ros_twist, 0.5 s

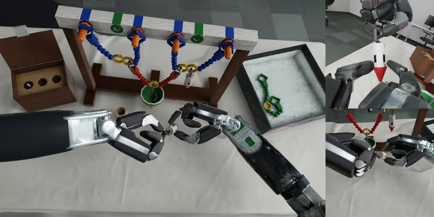R 365 -70 165, -37 92 -12, 87 39 31, 20, tips 9 17 127, 9 71 143, -2 35 87, -18 32 83, -36 29 82. L 341 -39 203, 40 -78 -48, -89 -20 -41, 3, tips -8 19 126, -4 56 141, 4 33 85, 21 31 80, 37 31 78. Camera 154 1 757, 40 -7 -91, -1 -100 7

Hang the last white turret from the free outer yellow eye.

right_twist: {linear: {x: -0.001, y: 0.001, z: 0.000}, angular: {x: 0.00, y: 0.00, z: 0.00}}
right_gripper: {position: 0.008}
right_thumb: {thumb_x: 0.000, thumb_y: 0.000, thumb_z: 0.000}
right_index: {index_x: 0.000, index_y: 0.000, index_z: 0.000}
right_middle: {middle_x: 0.000, middle_y: 0.000, middle_z: 0.000}
right_ring: {ring_x: 0.000, ring_y: 0.000, ring_z: 0.000}
right_little: {little_x: 0.000, little_y: 0.000, little_z: 0.000}
left_twist: {linear: {x: 0.000, y: 0.000, z: 0.000}, angular: {x: 0.00, y: 0.00, z: 0.00}}
left_gripper: {position: 0.000}
left_thumb: {thumb_x: 0.000, thumb_y: 0.000, thumb_z: 0.000}
left_index: {index_x: 0.000, index_y: 0.000, index_z: 0.000}
left_middle: {middle_x: 0.000, middle_y: 0.000, middle_z: 0.000}
left_ring: {ring_x: 0.000, ring_y: 0.000, ring_z: 0.000}
left_little: {little_x: 0.000, little_y: 0.000, little_z: 0.000}
